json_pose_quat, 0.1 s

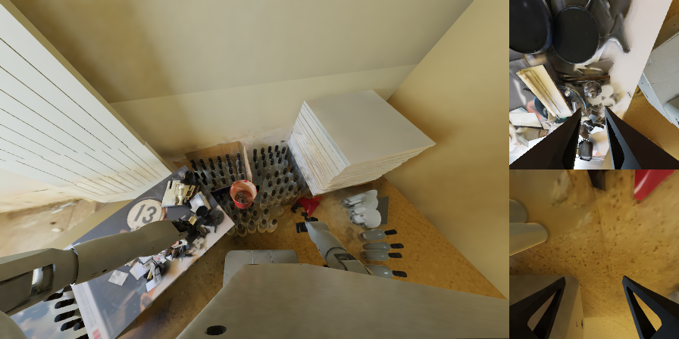R 323 -319 -153, 0 1 -100, 0 -100 -1, 89. L 263 404 82, 0 2 -100, -64 -76 -1, 35. Base. Camera 162 62 1003, 51 -1 -86, -1 -100 1
{"right": {"position": [0.323, -0.319, -0.153], "rotation": [0.003, -1.000, 0.000, 0.000], "gripper": 0.089}, "left": {"position": [0.263, 0.404, 0.082], "rotation": [0.007, -0.939, 0.343, 0.003], "gripper": 0.035}, "base": [0.000, 0.000, 0.000]}

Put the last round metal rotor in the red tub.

{"left": {"position": [0.263, 0.407, 0.072], "rotation": [0.006, -0.940, 0.340, 0.005], "gripper": 0.036}}
